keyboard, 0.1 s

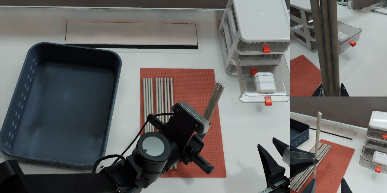R 256 638 256, -40 27 88, 91 -2 41, 27. L 155 730 344, 72 22 66, 69 -8 -72, 18. Camera 861, 4 87 49, 100 -5 0

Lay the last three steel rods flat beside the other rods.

R> a1 f1 s1 L> f2 w2 k2 q2 j1 x18
